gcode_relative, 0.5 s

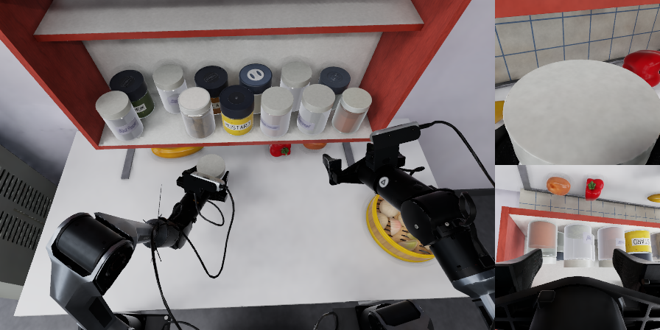R 315 -223 292, 81 20 -55, -24 97 0, 98. L 388 96 105, 88 -38 -27, -39 -92 1, 77. Camera -5 1 803, 51 -1 -86, -3 -100 -1

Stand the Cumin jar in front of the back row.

T1 G91 G1 X0.0 Y0.0 Z0.0 A0.0 B0.0 C0.0 S99.5
T2 G91 G1 X-8.4 Y7.8 Z10.3 A0.2 B-0.1 C1.1 S37.2
